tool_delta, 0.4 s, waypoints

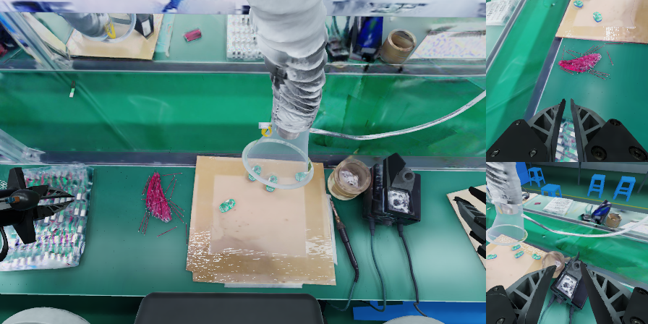R 397 531 133, -30 59 75, 93 2 36, 38. L -386 668 165, 44 83 35, 28 24 -93, 12. Camera 840, 0 94 35, 100 0 0

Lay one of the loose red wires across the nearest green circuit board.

R500500500500500500499 L532499551493509520499
